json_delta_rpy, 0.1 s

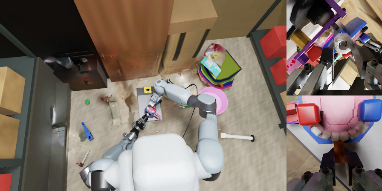R 459 -79 89, -13 12 -98, 66 76 0, 13. L 371 -7 103, 75 -64 -17, 55 45 70, 26. Camera 51 38 1493, 34 -2 -94, -11 -99 -1

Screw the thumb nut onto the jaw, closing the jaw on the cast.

{"right": {"position": {"x": -1.2, "y": 0.5, "z": -0.3}, "rotation": {"roll": 0.1, "pitch": 0.1, "yaw": 0.0}, "grip": 0.00}, "left": {"position": {"x": 1.9, "y": -1.2, "z": -0.7}, "grip": 0.12}}
